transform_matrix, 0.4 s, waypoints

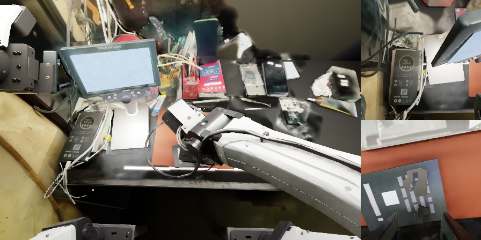R 228 -46 57, 22 -2 -97, -11 -99 0, 38. L 280 272 302, 48 -1 -88, 0 -100 1, 98. Camera 58 2 556, 49 1 -87, 2 -100 0
right matrix: 0.969 -0.105 0.222 0.228 -0.103 -0.994 -0.023 -0.046 0.223 0.000 -0.975 0.057; gripper: 0.038
left matrix: 0.879 -0.001 0.477 0.280 0.004 -1.000 -0.010 0.272 0.477 0.011 -0.879 0.302; gripper: 0.098

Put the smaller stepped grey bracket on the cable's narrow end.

right matrix: 0.928 -0.289 0.234 0.211 -0.278 -0.957 -0.081 -0.044 0.248 0.010 -0.969 0.039; gripper: 0.039
